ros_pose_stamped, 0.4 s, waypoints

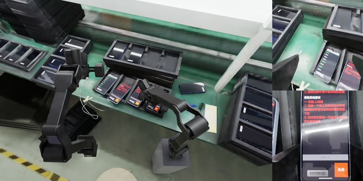R 278 -130 37, 33 -18 -92, -48 -87 0, 75. L 356 226 277, 77 -1 -64, -1 -100 -1, 86. Camera -149 -35 866, 53 2 -85, 1 -100 -2
right_pose: {position: {x: 0.2779, y: -0.1304, z: 0.0371}, orientation: {x: 0.950, y: -0.246, z: 0.188, w: 0.048}}
right_gripper: {position: 0.0750}
left_pose: {position: {x: 0.3557, y: 0.2259, z: 0.2772}, orientation: {x: -0.905, y: 0.008, z: -0.424, w: 0.000}}
left_gripper: {position: 0.0860}

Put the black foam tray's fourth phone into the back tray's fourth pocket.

right_pose: {position: {x: 0.2771, y: -0.1312, z: 0.0414}, orientation: {x: 0.950, y: -0.246, z: 0.188, w: 0.049}}
right_gripper: {position: 0.0589}
left_pose: {position: {x: 0.3557, y: 0.2257, z: 0.2772}, orientation: {x: -0.905, y: 0.008, z: -0.425, w: 0.000}}
